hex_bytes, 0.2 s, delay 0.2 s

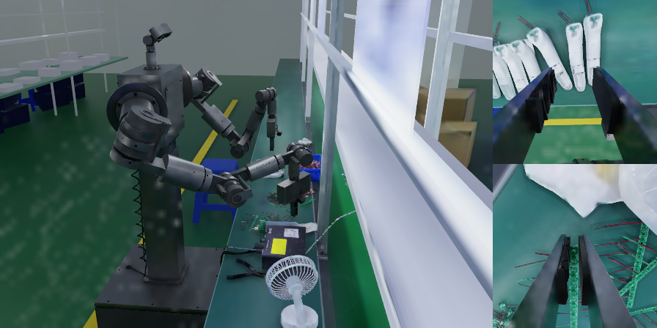R 206 841 1691, 5 99 10, -72 11 -68, 7. L 140 731 2270, 2 100 -1, -12 0 -99, 31. Camera 891, 0 34 94, 100 0 0

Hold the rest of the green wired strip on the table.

7BB7BA8148238158A9F9F800800800800800800B05
